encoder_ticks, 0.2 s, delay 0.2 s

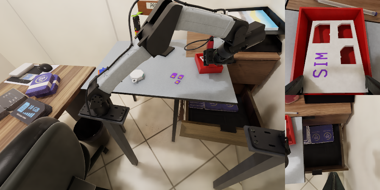R joints -12 76 99 -84 -6 -10, 275 -353 329, 50 0 -87, -1 -100 0, 0. L joints -61 147 127 -54 -39 -67, 357 -119 49, 65 11 -75, 19 -98 2, 67. Camera -241 4 438, 62 29 -73, 28 -95 -14
1908,2913,3174,1098,1982,1933,0,1352,3722,3491,1437,1610,1289,67

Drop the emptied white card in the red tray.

1908,2913,3174,1098,1982,1933,0,1353,3721,3476,1443,1614,1300,26
